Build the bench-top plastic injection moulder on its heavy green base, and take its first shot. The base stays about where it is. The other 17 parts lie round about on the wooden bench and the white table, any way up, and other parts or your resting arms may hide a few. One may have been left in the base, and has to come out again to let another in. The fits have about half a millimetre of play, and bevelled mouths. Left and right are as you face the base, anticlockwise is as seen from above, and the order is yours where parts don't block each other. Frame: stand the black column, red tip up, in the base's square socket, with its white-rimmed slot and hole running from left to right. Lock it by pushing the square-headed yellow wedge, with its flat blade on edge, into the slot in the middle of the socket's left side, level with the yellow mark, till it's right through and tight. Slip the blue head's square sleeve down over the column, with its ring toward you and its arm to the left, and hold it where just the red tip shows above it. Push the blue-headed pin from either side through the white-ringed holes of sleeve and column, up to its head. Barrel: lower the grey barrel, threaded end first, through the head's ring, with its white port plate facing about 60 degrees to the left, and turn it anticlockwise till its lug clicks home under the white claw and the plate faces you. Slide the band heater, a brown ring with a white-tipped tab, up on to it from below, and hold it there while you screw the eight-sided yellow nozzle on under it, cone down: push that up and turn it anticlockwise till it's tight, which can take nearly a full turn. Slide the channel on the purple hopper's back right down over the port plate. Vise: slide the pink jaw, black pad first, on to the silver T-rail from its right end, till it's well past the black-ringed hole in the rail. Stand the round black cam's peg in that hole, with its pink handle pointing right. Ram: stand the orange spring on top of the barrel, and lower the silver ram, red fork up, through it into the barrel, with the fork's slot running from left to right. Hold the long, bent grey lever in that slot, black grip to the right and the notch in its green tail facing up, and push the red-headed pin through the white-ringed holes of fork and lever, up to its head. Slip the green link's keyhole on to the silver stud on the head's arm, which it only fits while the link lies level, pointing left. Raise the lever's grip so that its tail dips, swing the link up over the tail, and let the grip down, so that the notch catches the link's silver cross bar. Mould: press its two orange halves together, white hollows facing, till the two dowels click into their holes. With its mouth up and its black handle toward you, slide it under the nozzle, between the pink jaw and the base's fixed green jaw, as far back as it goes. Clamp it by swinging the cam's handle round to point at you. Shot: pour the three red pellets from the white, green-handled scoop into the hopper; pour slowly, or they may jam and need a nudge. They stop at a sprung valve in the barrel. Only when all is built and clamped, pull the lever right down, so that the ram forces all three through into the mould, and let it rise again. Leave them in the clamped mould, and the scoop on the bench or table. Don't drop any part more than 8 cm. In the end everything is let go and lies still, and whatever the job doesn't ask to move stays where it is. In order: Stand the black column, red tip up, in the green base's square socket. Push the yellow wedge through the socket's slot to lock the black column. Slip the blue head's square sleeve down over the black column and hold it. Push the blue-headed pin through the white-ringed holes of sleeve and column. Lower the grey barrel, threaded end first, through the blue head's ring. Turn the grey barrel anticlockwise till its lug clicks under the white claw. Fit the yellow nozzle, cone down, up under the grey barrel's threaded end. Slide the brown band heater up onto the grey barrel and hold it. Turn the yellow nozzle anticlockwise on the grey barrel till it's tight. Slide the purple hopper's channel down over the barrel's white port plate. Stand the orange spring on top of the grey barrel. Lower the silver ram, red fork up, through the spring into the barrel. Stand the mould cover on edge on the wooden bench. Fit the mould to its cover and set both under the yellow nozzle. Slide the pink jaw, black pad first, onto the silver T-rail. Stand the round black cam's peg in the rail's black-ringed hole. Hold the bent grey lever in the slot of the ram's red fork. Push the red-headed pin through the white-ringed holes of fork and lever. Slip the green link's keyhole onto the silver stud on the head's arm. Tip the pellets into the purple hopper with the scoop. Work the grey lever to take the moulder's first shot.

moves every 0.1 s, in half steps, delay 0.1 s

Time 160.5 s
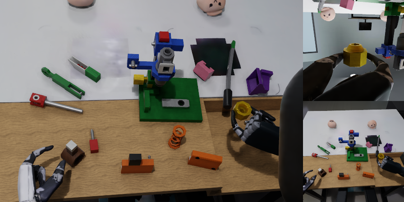C557 R579679359468510594405501467039e660665284 L470692329570511571430489570037e488701225

L499490510496526538500
L499490510496526538500
L501492510496526536500
L501492510496524536500
L501492510496524536500
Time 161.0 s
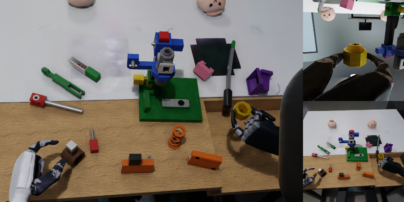C557 R579679359468510594405501467039e660665284 L471690330577533555451476584037e471698226

L501490510496526536500
L501490510496526538500
L499492512498526538500
L501492512498526536500
L499492510496524536500
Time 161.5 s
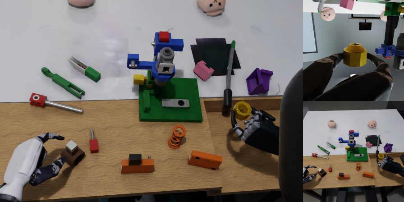C557 R579679359468510594405501467039e660665284 L473689332573558536479468593037e455692232

L499490510498524536500e452474540
L501490510498524536500e456474542
L503490512498524536500
L501492512498526536500
L499490512500526536500
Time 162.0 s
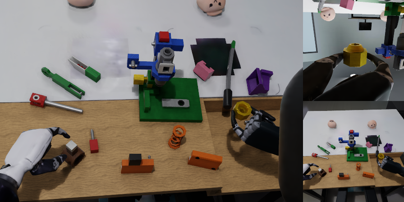C557 R579679359468510594405501467039e660665284 L474689334560577520507470595037e444686240

L497490512500524536500
L499492512498524536500
L499492512498524536500
L499490512500524536500
L497490514502524536500
